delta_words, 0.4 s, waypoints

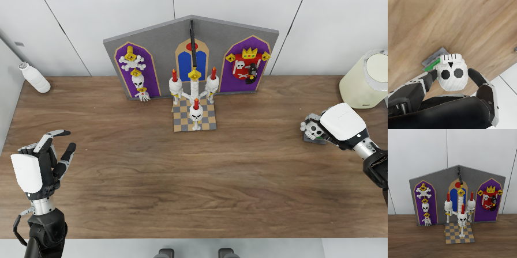R 378 741 331, 4 93 36, -69 -23 68, 50, tips -11 119 180, -8 191 174, -12 129 110, -34 125 105, -51 127 109. L -318 615 247, 58 31 75, -9 -89 44, 26, tips 53 133 169, 48 180 163, 41 131 105, 62 128 97, 78 128 96. Camera 849, 0 91 41, 100 0 0

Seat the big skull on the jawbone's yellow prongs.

R right 30 up 22 away 20 tipaway 16 ccw 12 tipright 15 close 50t500500500i500500500m500500500 L right 0 open 6t500501500i500499500
